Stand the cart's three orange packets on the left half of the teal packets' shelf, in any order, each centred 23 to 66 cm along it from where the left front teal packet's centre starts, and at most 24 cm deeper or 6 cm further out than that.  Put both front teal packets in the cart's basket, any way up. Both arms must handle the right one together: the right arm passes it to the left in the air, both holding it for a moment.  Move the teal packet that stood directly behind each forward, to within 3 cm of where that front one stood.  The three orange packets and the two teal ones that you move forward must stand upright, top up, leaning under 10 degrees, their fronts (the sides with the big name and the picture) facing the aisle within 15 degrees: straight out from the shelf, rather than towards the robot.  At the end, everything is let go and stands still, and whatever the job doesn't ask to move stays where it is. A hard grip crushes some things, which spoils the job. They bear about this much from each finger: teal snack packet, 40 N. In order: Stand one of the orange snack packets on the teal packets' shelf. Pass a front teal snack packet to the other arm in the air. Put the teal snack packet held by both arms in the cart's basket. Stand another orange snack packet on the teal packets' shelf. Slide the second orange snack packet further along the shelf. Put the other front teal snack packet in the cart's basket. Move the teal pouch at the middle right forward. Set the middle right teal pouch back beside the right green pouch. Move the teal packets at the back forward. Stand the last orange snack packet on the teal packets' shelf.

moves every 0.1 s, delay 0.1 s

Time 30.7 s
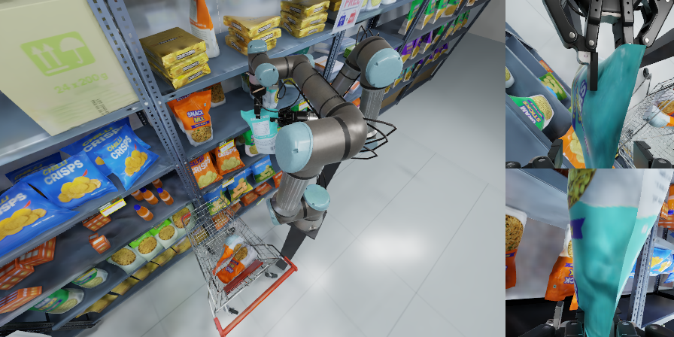C554 R519665451401503511490517402026 L505663455504600501489501401070

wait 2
L500500500500500500460
L500500500500500500460
L500500500500500500460
hold
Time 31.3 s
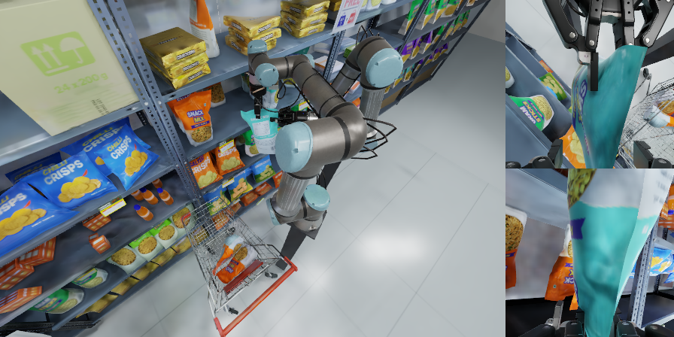C554 R519665451401503511490517402026 L505663455504600501489501401066

L500500500500500500460
L500500500500500500460
L500501500500500500469
L500501500500500500470
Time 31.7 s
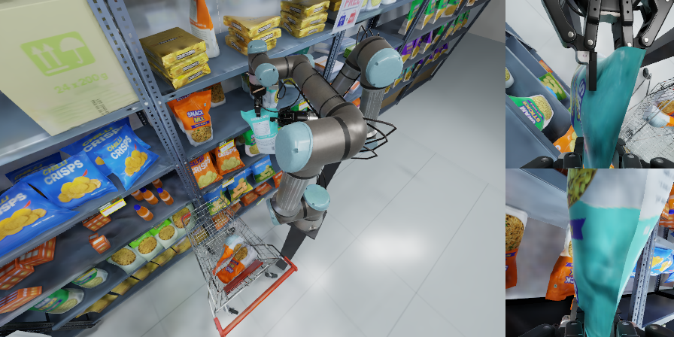C554 R519665451401503511489517402026 L505664455504600501489501401029

L500501500500500500473
L500500500500500500478
L500500500500500500479
L500500500500500500479
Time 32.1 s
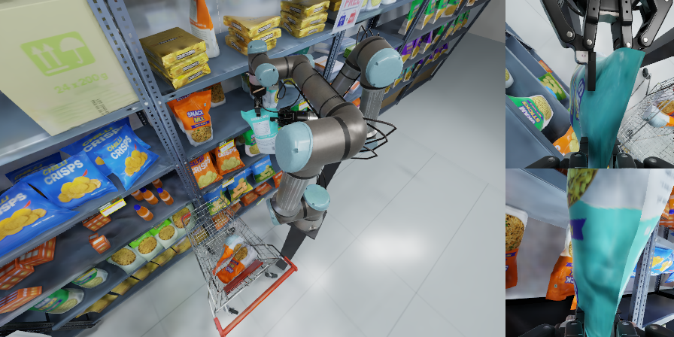C554 R519665451401503511489517402026 L505664455504600501489501401021

R500501499500499500540
R500501499500499500540
R501501499500499500540
R501501499500500500540
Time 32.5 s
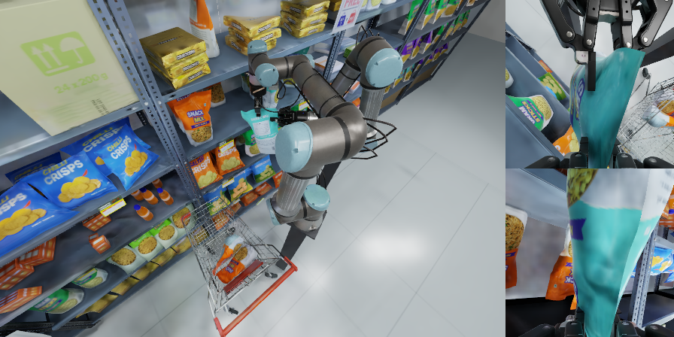C554 R519665451401502511489517402027 L505664455504600501489501401021

R508501498500500500540
R516502499500500500537 L500500500500500500480
R532501497500500500522 L496505497500501500481
R546500495500500500514 L492511493500502500481
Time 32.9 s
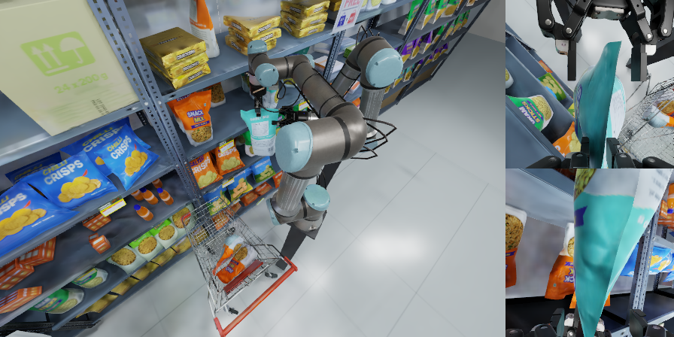C554 R520665451401502511490517402066 L505664455504600501489501401020

R562494498499502499513 L483522485500503500490
R574488501498504498506 L476532478500505500490
R573477511495508497500 L465545468500507500490
R568468521492512496500 L458556460501508500490
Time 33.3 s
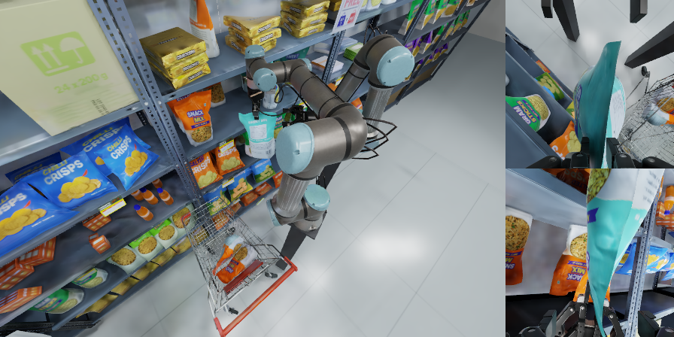C554 R534663450401502512489516402080 L501668452504600500486501401019

R559461529490515496500 L450566453501510500490
R552457534489516496500 L446573447501511500490
R548455537489517495500 L443577443501511501490
R546454538489517495500 L442580440502512502490
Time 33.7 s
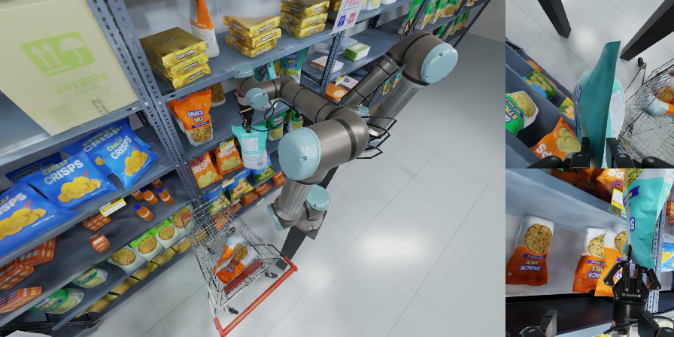C554 R548654456403507522478509403080 L490683442504600501479502402019

R545453538490517495500 L442580438502512503490
R546454538490517495500 L442580437502513503490
R549454538491517494500 L442580436502513504490
R551455539491517493500 L441580436502514505490
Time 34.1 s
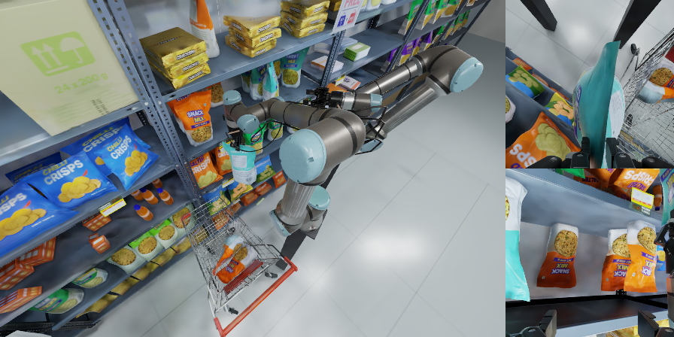C554 R559643465407513535465502406080 L476702428502600502469503405019

R555455539492517492500 L441580436503514506490
R559456539492517492500 L440580436503515507490
R564457539493518491500 L441580436503516509490
R568457539493518491500 L441581436503517510490
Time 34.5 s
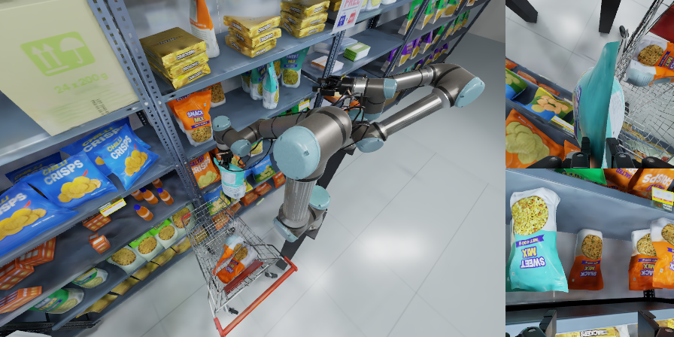C554 R571632474414522546452498412080 L462722413498600505457503410019

R574458538493518490500 L443582437503518510490
R578458538494518489500 L445583437504519510490
R580461535494518489500 L450587439504519510490
R580464533495518489500 L455590440505519509490
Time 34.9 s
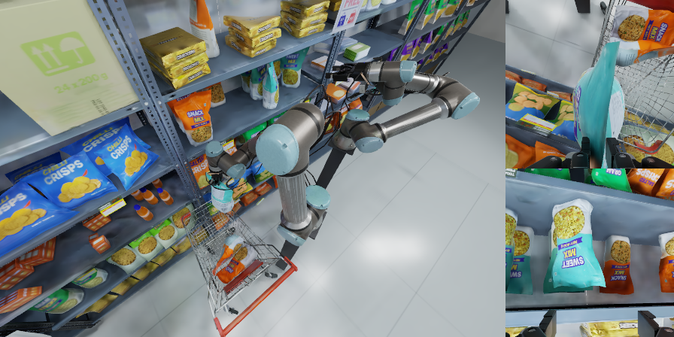C554 R587622483424532556440497420080 L448741399491599508444502417019

R572470528496516491500 L464589445506518508490
R565474523497514492500 L471588450507518508490
R552480518498511494500 L478578458507516507490
R541485513498509495500 L483569464507514506490
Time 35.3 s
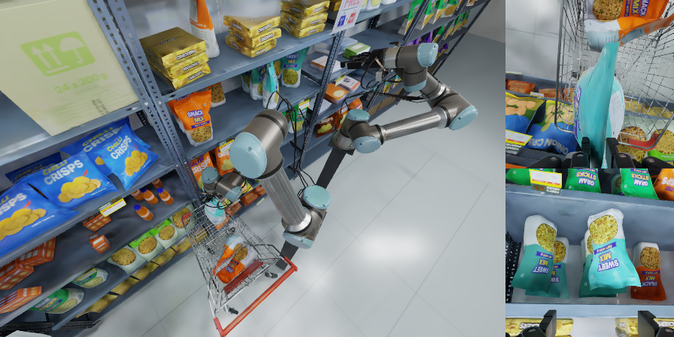C554 R604614490435540565429499429080 L438763386486598515432501427019

R527490509499506497500 L487553473506511505490
R517494505499504498500 L491541479505508504490
R509497503 L494527486503505503490
R505498502 L496516491502503502490
